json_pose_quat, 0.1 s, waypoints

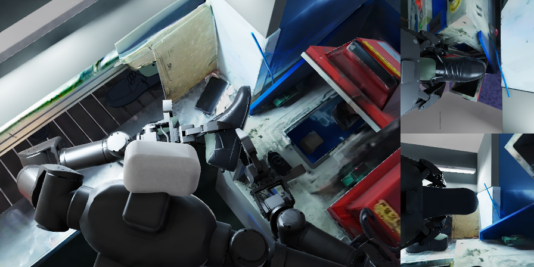R 366 -130 346, 74 67 2, 3 0 -100, 90. L 368 -123 344, 40 -92 2, -3 1 100, 82. Camera -113 -152 1530, 35 10 -93, 26 -96 0
{"right": {"position": [0.366, -0.130, 0.346], "rotation": [0.651, -0.641, 0.277, -0.298], "gripper": 0.090}, "left": {"position": [0.368, -0.123, 0.344], "rotation": [0.697, 0.687, 0.136, 0.154], "gripper": 0.082}}

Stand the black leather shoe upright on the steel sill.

{"right": {"position": [0.365, -0.130, 0.344], "rotation": [0.647, -0.644, 0.278, -0.300], "gripper": 0.092}, "left": {"position": [0.369, -0.123, 0.346], "rotation": [0.698, 0.686, 0.134, 0.155], "gripper": 0.041}}
